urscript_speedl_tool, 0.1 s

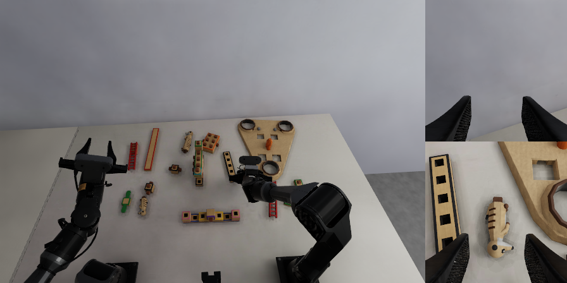R 128 811 459, 4 74 68, 100 -1 -6, 50. L -341 499 385, -13 -5 99, 87 47 14, 46. Camera 887, -2 79 62, 100 3 0

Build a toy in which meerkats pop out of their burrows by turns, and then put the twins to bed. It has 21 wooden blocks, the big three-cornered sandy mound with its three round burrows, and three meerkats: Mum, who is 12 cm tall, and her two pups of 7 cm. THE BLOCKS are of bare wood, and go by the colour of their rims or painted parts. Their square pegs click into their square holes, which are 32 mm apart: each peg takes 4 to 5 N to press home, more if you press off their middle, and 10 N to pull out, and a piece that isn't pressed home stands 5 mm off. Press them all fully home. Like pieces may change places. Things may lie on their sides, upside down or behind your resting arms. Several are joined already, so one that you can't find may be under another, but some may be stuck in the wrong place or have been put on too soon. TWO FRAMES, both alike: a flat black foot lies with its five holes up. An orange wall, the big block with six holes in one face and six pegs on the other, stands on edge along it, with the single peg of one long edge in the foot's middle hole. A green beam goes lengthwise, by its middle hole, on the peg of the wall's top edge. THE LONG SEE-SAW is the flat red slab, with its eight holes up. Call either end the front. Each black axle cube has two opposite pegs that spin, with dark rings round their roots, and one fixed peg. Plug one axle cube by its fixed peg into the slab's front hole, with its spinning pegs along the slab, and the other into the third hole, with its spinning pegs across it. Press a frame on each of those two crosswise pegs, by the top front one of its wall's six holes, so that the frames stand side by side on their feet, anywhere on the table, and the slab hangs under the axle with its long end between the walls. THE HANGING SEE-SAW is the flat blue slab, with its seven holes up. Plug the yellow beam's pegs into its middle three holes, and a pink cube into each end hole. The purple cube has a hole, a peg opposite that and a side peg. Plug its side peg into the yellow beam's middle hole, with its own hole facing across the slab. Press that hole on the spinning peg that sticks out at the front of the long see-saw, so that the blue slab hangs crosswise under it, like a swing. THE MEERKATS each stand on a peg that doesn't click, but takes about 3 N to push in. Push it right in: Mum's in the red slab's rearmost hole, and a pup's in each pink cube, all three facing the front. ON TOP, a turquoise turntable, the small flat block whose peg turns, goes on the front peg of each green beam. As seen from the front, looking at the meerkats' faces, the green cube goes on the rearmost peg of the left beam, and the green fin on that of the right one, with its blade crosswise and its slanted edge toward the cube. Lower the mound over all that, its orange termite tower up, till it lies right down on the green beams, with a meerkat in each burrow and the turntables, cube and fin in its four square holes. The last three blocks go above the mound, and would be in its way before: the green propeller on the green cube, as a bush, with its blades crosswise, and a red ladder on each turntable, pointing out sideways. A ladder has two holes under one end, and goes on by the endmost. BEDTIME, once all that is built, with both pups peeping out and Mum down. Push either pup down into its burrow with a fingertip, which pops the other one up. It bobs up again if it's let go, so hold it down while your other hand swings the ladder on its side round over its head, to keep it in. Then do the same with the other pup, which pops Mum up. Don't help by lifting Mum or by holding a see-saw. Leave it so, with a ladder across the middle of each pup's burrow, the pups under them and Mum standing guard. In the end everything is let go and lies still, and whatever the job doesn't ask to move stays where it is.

speedl(in_tool([-0.005, 0.005, 0.026, 0.01, -0.07, 0.02]), a=5) # right
rq_move(128) # right
speedl(in_tool([0.000, 0.000, 0.000, 0.00, 0.00, 0.00]), a=5) # left
rq_move(139) # left
